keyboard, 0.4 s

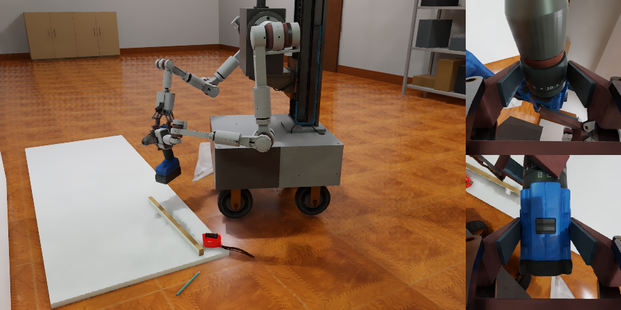R -338 568 1877, -13 97 -20, -84 0 54, 56. L -367 577 1827, -45 22 87, -24 -96 12, 53. Base. Camera 960, 0 34 94, 100 0 0

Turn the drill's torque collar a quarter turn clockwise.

R> x42 L> a1 r2 w1 k9 l14 x40
